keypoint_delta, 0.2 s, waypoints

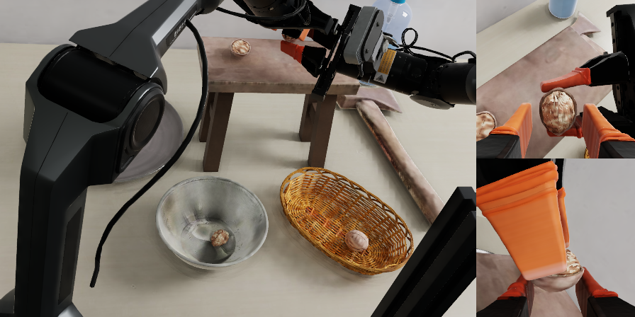R 150 442 704, -92 2 39, 34 -45 82, 34. L 136 414 690, 45 71 54, 82 -10 -56, 40. Camera 704, 10 71 70, 99 -14 0

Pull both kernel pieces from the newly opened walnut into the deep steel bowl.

R500500500502497506497503494 L502502503503496502504496503
